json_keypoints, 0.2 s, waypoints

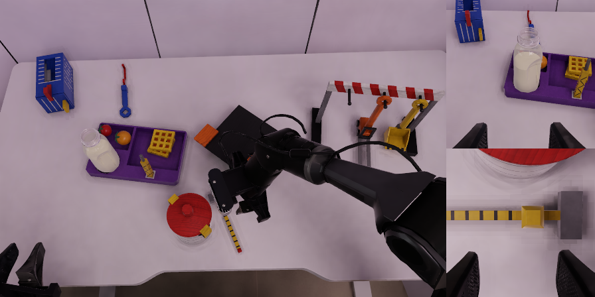R 252 -3 83, -7 31 -95, 94 35 5, 43. L 111 316 275, 88 1 -48, 1 -100 0, 33. Camera -6 7 850, 44 2 -90, -1 -100 -3
{"right": {"points": [260.6, -40.5, 196.3, 223.1, -13.8, 81.1, 281.8, 7.9, 84.1]}, "left": {"points": [6.2, 314.5, 332.9, 111.6, 289.1, 275.0, 111.0, 342.6, 275.1]}}

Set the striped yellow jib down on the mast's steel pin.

{"right": {"points": [265.3, -33.1, 195.1, 228.1, -4.3, 80.2, 287.0, 18.7, 84.4]}, "left": {"points": [6.2, 314.5, 333.1, 111.7, 289.0, 275.2, 111.0, 342.6, 275.2]}}
